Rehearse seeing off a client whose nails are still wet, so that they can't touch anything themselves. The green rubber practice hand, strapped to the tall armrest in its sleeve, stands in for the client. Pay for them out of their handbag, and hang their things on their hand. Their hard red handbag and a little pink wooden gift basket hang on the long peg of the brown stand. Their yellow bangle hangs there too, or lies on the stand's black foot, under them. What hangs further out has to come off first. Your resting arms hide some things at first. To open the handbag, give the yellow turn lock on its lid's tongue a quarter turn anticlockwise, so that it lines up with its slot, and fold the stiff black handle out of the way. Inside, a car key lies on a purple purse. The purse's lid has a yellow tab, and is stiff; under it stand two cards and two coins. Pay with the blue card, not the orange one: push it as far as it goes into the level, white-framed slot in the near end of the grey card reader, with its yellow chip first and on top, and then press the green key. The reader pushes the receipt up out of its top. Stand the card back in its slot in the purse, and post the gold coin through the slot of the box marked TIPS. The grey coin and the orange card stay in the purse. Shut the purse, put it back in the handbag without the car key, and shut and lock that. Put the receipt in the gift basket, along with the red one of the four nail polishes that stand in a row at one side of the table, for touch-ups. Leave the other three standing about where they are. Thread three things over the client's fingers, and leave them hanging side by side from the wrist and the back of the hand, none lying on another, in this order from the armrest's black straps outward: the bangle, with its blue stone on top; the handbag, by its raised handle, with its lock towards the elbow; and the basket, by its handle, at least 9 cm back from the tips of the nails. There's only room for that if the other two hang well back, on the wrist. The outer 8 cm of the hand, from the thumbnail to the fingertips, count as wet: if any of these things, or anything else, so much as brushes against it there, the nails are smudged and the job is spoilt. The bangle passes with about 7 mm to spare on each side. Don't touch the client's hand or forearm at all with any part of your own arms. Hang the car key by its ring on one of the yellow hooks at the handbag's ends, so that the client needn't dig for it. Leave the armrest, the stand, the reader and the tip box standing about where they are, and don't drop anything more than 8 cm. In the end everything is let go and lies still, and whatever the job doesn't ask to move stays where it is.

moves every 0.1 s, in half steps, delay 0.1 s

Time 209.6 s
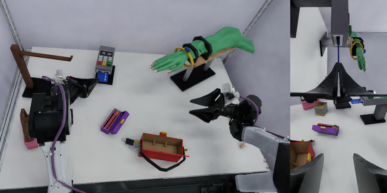C553 R580665364402499518518499598050 L482682401541504591501400503002

L500502498502506498498
L500502498500506498498
hold
hold
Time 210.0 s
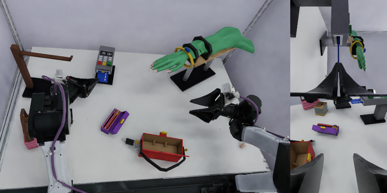C553 R580665364402499518518499598050 L482682401543503590501400503002

hold
hold
hold
hold
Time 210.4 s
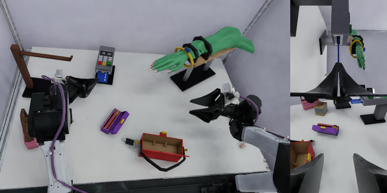C553 R580665364402499518518499598050 L482682401544503590500400503002

hold
L500500508
L501500518
L501500516
L501500518
L501500518
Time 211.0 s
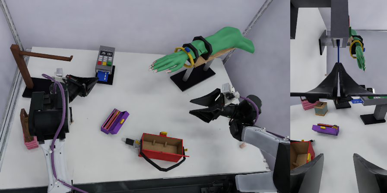C553 R580665364402499518518499598050 L482682402544502590501400502002

L501500520
L501500522
L501500522
L499500524
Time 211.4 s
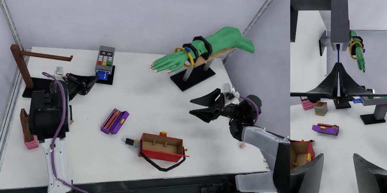C553 R580665364402499518518499598050 L482682405545502589501400502002

L501500518
L501500512
L500500508
L500500508
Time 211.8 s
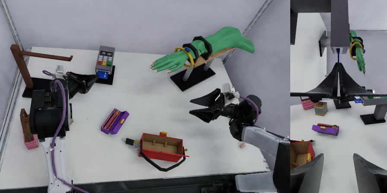C553 R580665364402499518518499598050 L482682406545503589501400503002

L500500508
L500500508
L500500506
L498500506
L498500506
L498500504
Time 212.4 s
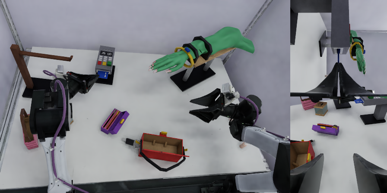C553 R580665364402499518518499598050 L482682407545503589500400503002

L498500504
hold
hold
hold
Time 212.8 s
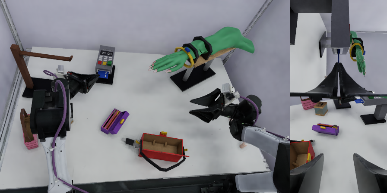C553 R580665364402499518518499598050 L482682407544503590500400503002

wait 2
L496500500500498502538
L496500500500498502538
L498498498502500502532
L504492494506504502500
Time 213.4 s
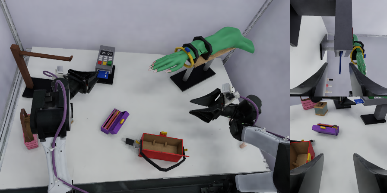C553 R580665364402499518518499598050 L481684408541505591500400506039

L508490494506506502500
L508490494506506502500
L506490494506506502500
L514488505506496502510
L523490517506486502510
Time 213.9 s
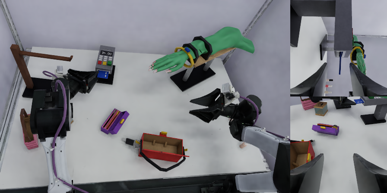C553 R580665364402499518518499598050 L481683408542504591500400505042

L532492530504474500517
L534492540502466500511
L526494547502456498508
L515492553502450498500
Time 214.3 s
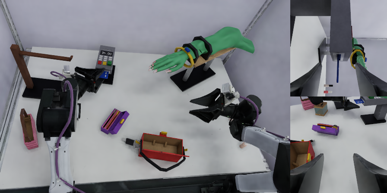C553 R580665364402499518518499598050 L489682411536503593500400503059

L507492554502448498500
L503494554500450498500
L490508539496460498495
L479522525492470498495
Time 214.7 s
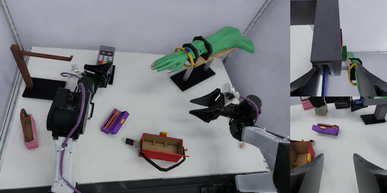C553 R580665364402499518518499598050 L495678417519499598499400499059

L473526515492480498490
L477522511494486498490
L483520511494490498490
L484516509496492498490
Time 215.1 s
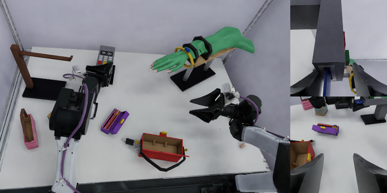C553 R580665364402499518518499598050 L495680419512501599499400501047

L486514507496494498490
L490510504498496498490
L492506502498496498491
L492504502498496498494
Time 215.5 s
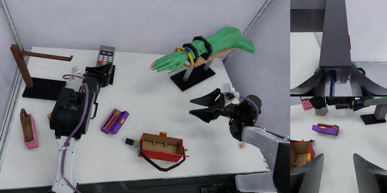C553 R580665364402499518518499598050 L494681419510502599499400502034

L492502502
L492502502
L492502502
L494502502500498500506
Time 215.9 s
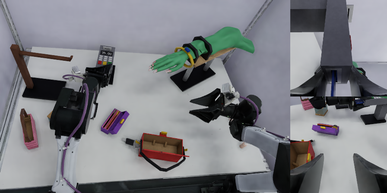C553 R580665364402499518518499598050 L494681419510502599499400502034

L494502502
L494502502500498500522
L494502502500498500522
L496504500498498500517
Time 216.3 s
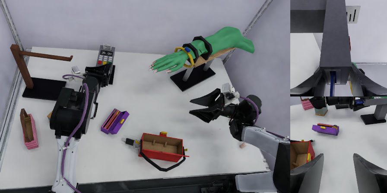C553 R580665364402499518518499598050 L492680420506501600498400501055

L510510494
L520508493498510502500
L522506491498510502500
L520504491500510502500
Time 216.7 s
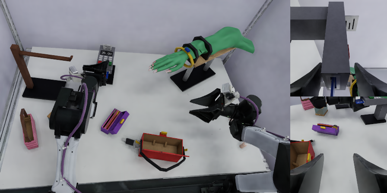C553 R580665364402499518518499598050 L491681421504502600498400502055

L507504486500518502500
L493506478498528502500
L476508467498540502500
L458508460498546504500
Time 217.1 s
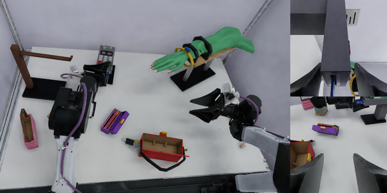C553 R580665364402499518518499598050 L491681420514502599499400502055

L460508454498550504500
L478506455500552504500
L502506460500544504500
L514504463500536502500
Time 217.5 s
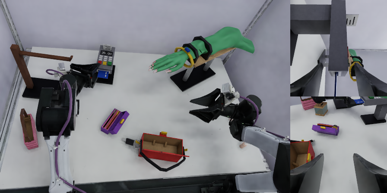C553 R580665364402499518518499598050 L481682415532504595499400504055

L515500469502526502500
L507496472504520502500
L499496478504512502500
L495496478504506502500
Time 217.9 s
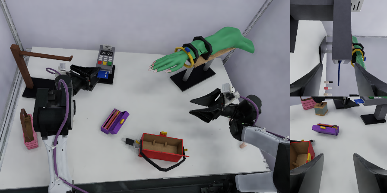C553 R580665364402499518518499598050 L483683412542504591500400504055

L499498476
L501498474
L499496472
L497486480
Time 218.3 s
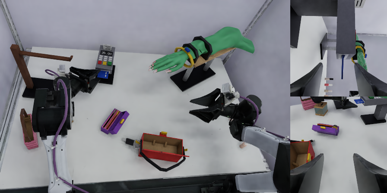C553 R580665364402499518518499598050 L483685409544505590500400506055

L495480486506500502500
L496476490508500504500
L496474490508500504500
L496474492508500504500
L494474492508500504500
L496474492508500504500
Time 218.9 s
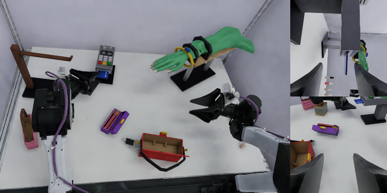C553 R580665364402499518518499598050 L483686408544506590500400507055

L498474494508500504500
L500480498508500502500
L502490500
hold
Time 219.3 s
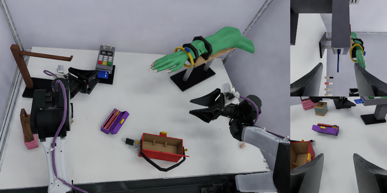C553 R580665364402499518518499598050 L482682407544503590501400503055

L500506500
L500508500
L500508500
L500508500
L500508500
L500508500
L500508500
L500508500
L500508500
L500508500
L500508500
L500506500
L500506500
L500506502
L500506502
L500506502
L500506502
L500504502
